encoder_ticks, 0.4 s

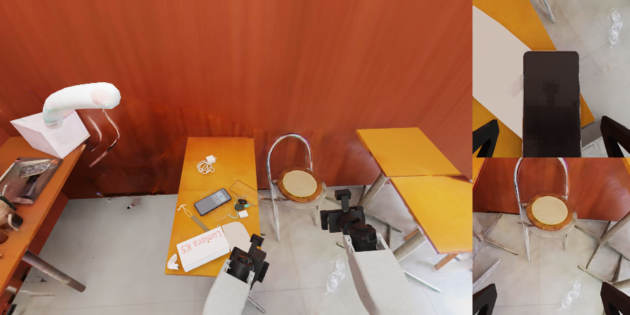R joints 6 -9 0 98 0 -41 0, 589 -293 242, 77 -8 -63, 2 -99 16, 89. L joints -5 3 -23 -82 -7 47 8, 478 8 70, 42 -23 -88, -48 -88 0, 89. Torso joints -100. Base. Camera 156 59 976, 69 0 -72, 0 -100 0
2122,1941,2049,3164,2047,1582,2049,89,1991,2078,1788,1116,1966,2585,2140,89,-100,0,0,2048

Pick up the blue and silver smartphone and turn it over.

2122,1941,2049,3164,2047,1582,2049,89,2018,2070,1781,1170,1963,2597,2145,89,-100,0,0,2048
